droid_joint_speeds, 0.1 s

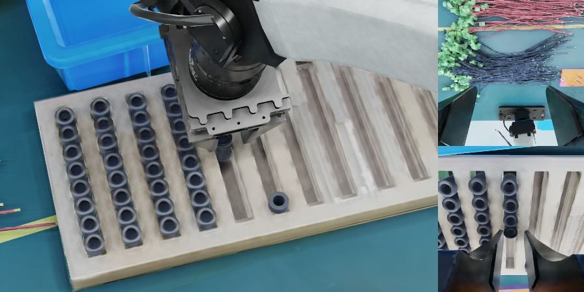R joints 26 113 80 -41 10 28, 367 -135 42, 33 -3 -94, -7 -100 1, 26. L joints 12 85 111 -87 6 10, 276 344 317, 50 -1 -87, -1 -100 0, 87. Camera -57 18 821, 46 -16 -87, -32 -95 1

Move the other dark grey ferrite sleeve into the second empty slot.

[0.01, 0.04, 0.06, -0.02, 0.00, 0.01, 0.71, 0.00, 0.00, 0.00, 0.00, 0.00, 0.00, 0.00]
